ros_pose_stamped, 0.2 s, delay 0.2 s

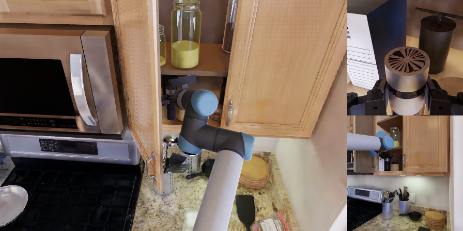R 754 73 638, 78 42 -47, 47 -88 0, 36. Camera -120 -1 1214, 79 6 -60, 7 -100 0
pose: {position: {x: 0.7542, y: 0.0730, z: 0.6378}, orientation: {x: -0.831, y: -0.206, z: -0.501, w: 0.127}}
gripper: {position: 0.0358}

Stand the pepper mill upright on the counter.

pose: {position: {x: 0.7519, y: 0.0726, z: 0.6428}, orientation: {x: -0.829, y: -0.206, z: -0.504, w: 0.125}}
gripper: {position: 0.0003}
